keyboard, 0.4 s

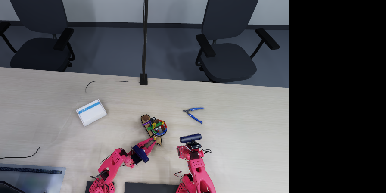R 180 787 254, -9 89 46, 99 2 15, 12. L 60 835 312, 74 8 67, 67 3 -74, 10. Camera 878, 2 82 57, 100 -3 0

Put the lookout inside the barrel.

R> x1 L> d11 r2 w8 x10
